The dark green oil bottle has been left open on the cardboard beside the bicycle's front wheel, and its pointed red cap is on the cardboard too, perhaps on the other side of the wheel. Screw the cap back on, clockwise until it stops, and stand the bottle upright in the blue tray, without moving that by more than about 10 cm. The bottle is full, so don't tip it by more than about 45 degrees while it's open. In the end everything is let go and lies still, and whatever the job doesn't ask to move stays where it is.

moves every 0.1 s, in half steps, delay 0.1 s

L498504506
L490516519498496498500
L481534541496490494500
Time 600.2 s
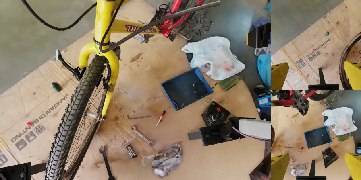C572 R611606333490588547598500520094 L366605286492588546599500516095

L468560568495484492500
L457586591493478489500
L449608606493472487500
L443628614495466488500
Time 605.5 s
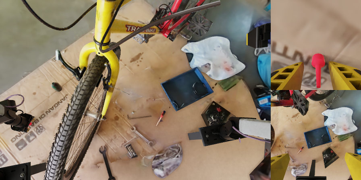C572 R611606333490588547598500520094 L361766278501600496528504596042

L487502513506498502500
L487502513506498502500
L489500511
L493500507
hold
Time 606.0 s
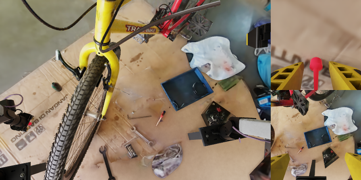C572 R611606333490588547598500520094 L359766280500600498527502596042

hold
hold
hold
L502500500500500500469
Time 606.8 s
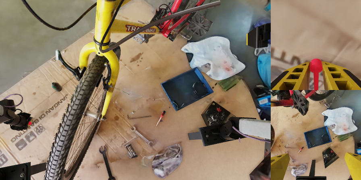C572 R611606333490588547598500520094 L359766280500600499527501596019

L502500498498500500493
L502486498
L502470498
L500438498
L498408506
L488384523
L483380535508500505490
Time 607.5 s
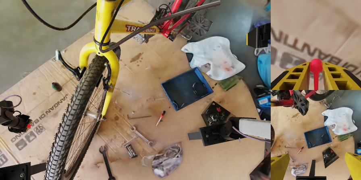C572 R611606333490588547598500520094 L361756276501600495527504596019

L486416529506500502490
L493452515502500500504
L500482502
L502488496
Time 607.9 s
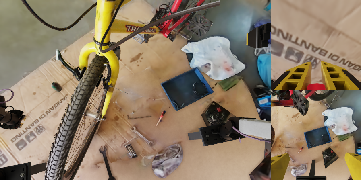C572 R611606333490588547598500520094 L359747280500600498527502596014

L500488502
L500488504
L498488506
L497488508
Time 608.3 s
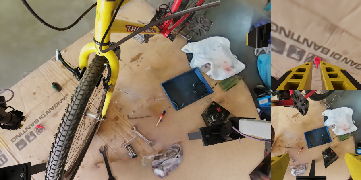C572 R611606333490588547598500520094 L360747278501600497527503596013

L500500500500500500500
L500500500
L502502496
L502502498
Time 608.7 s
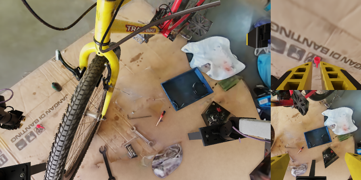C572 R611606333490588547598500520094 L360746279501600497527503596013

L512510497501506514533
L524518496502510528533
L528522498505512543518
L526524500510510551500
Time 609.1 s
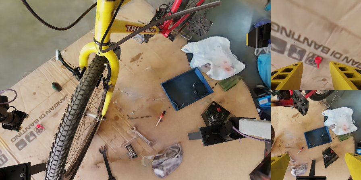C572 R611606333490588547598500520094 L364746279492600497533505594045

L512526495514500553500
L500524496518492556500
L494522496522486556500
L492524495523484558500
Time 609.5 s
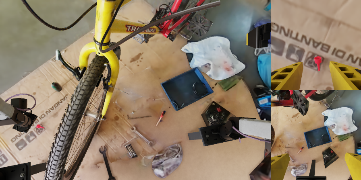C572 R611606333490588547598500520094 L369749278468595502536510593045

L491524493526484554500
L489522491524486548500
L487516493525486542500
L484508497520488532500
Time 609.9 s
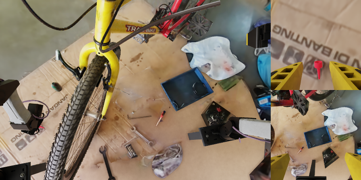C572 R611606333490588547598500520094 L370753277449585509532509594045

L489508493518492528500
L491508489518496528500
L495514484516498529500
L498514480516500529500
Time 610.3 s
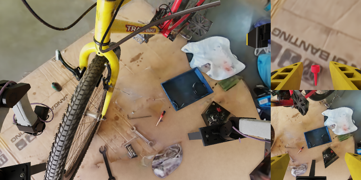C572 R611606333490588547598500520094 L371753277440578515531505595045

L493510485512498523500
L487504487511496517500
L487502489507496511500
L487502489505496508500
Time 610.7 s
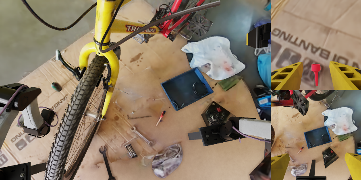C572 R611606333490588547598500520094 L372754277435573519531503595045

L487504487503498508500
L487504485501498508500
L491506485500498506500
L495504492
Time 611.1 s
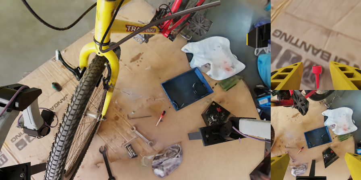C572 R611606333490588547598500520094 L371754275433572519530503595045

hold
hold
hold
hold
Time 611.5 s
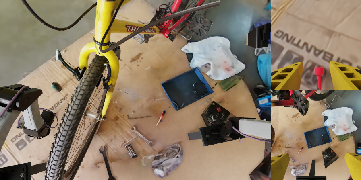C572 R611606333490588547598500520094 L370754275432571519530502595045

hold
L506516498
L510528499
L512534497
L511530491
L509520489
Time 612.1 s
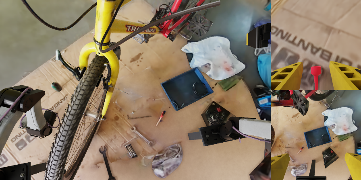C572 R611606333490588547598500520094 L372759276433571521530501595045

L505516488
L505514490
L505516490
L507516491
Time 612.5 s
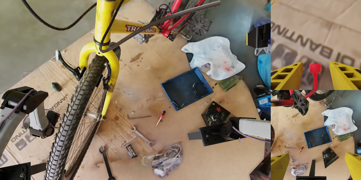C572 R611606333490588547598500520094 L373762276433571520529500596045

L505516488
L503512488
L501506488
L499502490
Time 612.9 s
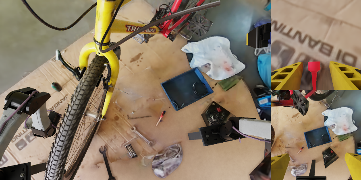C572 R611606333490588547598500520094 L374764276433571520529500596045

L501500492
L501500492
L499500492
L498500494
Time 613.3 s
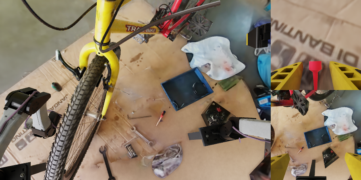C572 R611606333490588547598500520094 L374764276432571520529501596045

L500500496
hold
hold
hold
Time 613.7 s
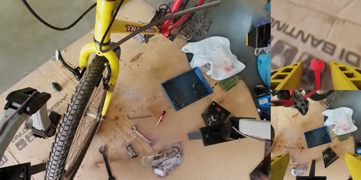C572 R612606333490588547598500520094 L374764275432571519529503596045

hold
hold
L500500502502502500466
L500500502502502500466
